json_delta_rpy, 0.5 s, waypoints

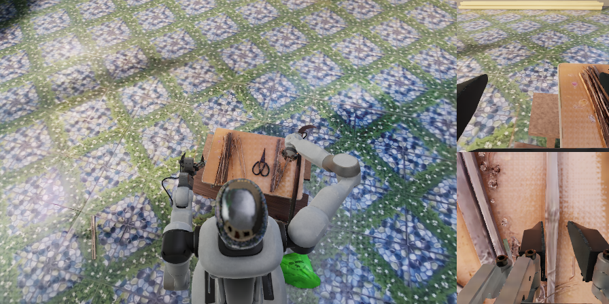R 560 -348 25, 15 -9 -99, -48 -88 1, 24. L 539 212 210, 96 -14 -25, -15 -99 -1, 98. Camera -176 27 1479, 49 0 -87, -5 -100 -2

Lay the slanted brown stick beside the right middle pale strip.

{"right": {"position": {"x": 1.2, "y": 0.3, "z": -12.2}, "rotation": {"roll": 0.2, "pitch": -0.1, "yaw": -0.2}, "grip": 0.00}}
